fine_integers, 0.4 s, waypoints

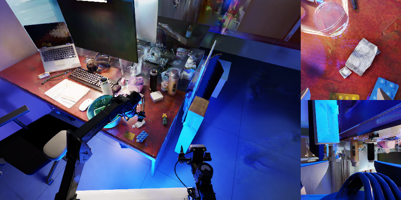R 238 -301 88, 96 1 -27, 0 100 4, 88. L 428 13 114, 34 -9 -94, -31 -95 -2, 69. Camera -58 -69 839, 65 -3 -76, -3 -100 1
23821,-30127,8814,274,18410,320,8767,42784,1330,11409,30175,-4898,5455,6925

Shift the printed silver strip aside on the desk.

23823,-30126,8811,274,18410,324,8780,42713,-869,4209,29409,-6232,5957,6920
